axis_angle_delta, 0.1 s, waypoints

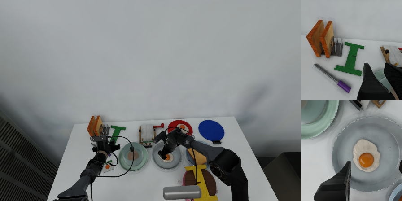R 352 -41 66, 13 11 -99, 66 -75 0, 90. L 386 283 161, 87 -9 -49, -4 -99 11, 31. Camera -101 59 959, 70 -2 -71, -5 -100 -2

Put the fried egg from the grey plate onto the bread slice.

right position: 0.0 -0.1 0.0; rotation: 0.03 -0.92 -0.39 0.5; gripper: 8.9
left position: 2.7 6.4 -2.1; rotation: 0.73 -0.59 0.34 5.7; gripper: 2.9
